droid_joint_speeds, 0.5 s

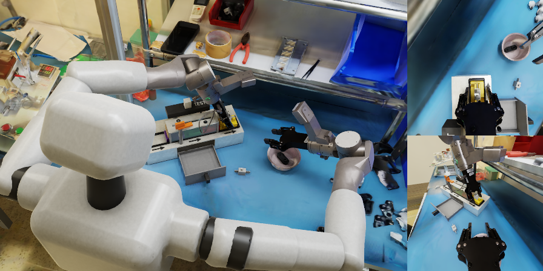R joints 42 58 -42 -67 40 0 71, 507 -257 121, 28 85 -45, 95 -31 1, 40. L joints -98 -3 119 -52 -103 48 -11, 560 -98 87, 22 -34 -91, -83 -55 0, 53. Camera -310 -292 1108, 60 19 -78, 31 -95 0

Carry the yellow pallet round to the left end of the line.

[0.00, 0.00, 0.00, 0.00, 0.00, 0.00, 0.00, 0.43, 0.00, 0.00, -0.01, 0.00, 0.01, 0.00, 0.00, 0.28]
